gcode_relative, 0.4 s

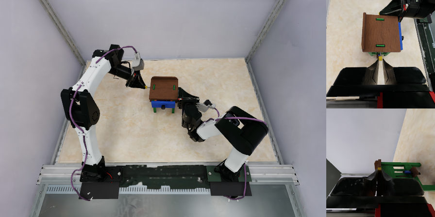R 376 -91 176, 100 -8 0, 0 0 -100, 10. L 397 97 190, -9 -86 -50, -99 5 9, 10. Camera -108 -19 862, 48 3 -88, 0 -100 -3

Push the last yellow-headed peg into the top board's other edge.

T1 G91 G1 X0.1 Y0.6 Z0.2 A0.0 B0.0 C0.0 S0.0
T2 G91 G1 X-0.3 Y1.5 Z-0.7 A-1.6 B-0.2 C3.0 S0.0
